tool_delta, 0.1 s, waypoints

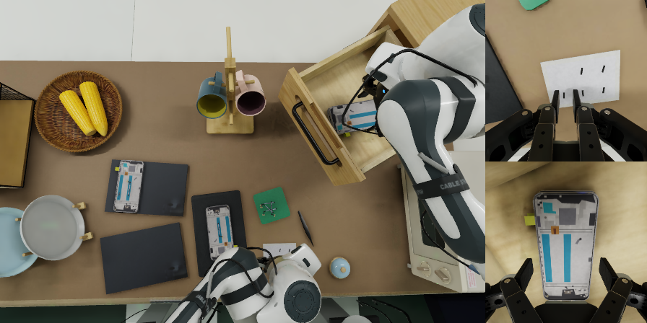R 336 637 229, 0 100 -1, -18 1 98, 88. L 123 838 -170, 0 100 0, 99 0 -14, 20. Camera 873, 3 99 16, 100 -3 0

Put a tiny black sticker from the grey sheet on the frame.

R500500500499500501499 L493497501500500500499
